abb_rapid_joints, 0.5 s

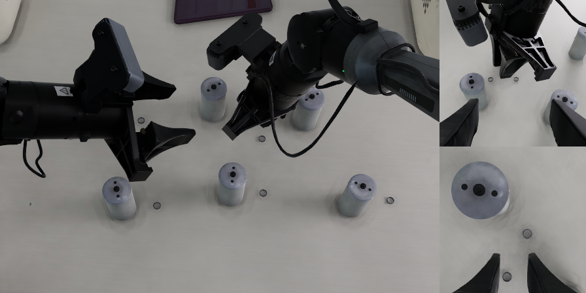R joints 26 119 -79 11 40 -28, 397 -80 50, 21 22 -95, 72 -69 0, 24. L joints -20 101 -49 86 -40 -52, 333 29 141, 30 -79 -53, -94 -35 0, 61. Camera -2 -6 701, 46 -3 -89, -1 -100 3
T_ROB_R: MoveAbsJ [25.7,118.6,-79.5,11.3,39.6,-28.0], vmax, fine, tool0;
T_ROB_R: g_MoveTo 24.4;
T_ROB_L: MoveAbsJ [-20.4,101.4,-49.5,85.6,-40.0,-52.0], vmax, fine, tool0;
T_ROB_L: g_MoveTo 60.8;

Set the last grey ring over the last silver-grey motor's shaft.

T_ROB_R: MoveAbsJ [33.5,114.7,-67.3,-17.1,28.7,38.9], vmax, fine, tool0;
T_ROB_R: g_MoveTo 25.3;
T_ROB_L: g_MoveTo 61.7;
